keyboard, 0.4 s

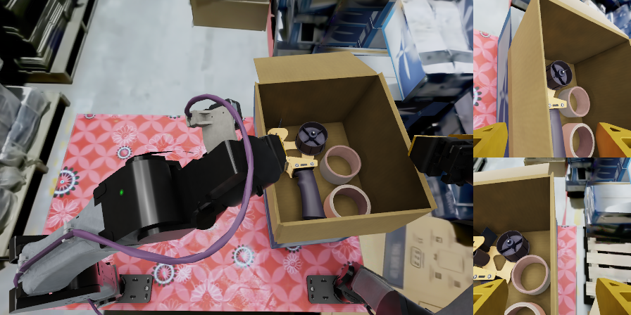R 343 408 228, -13 58 80, 99 9 9, 59. L 41 428 217, 43 57 70, 81 -58 -3, 59. Camera 850, 2 90 43, 100 -2 0

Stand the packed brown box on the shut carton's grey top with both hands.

L> d1
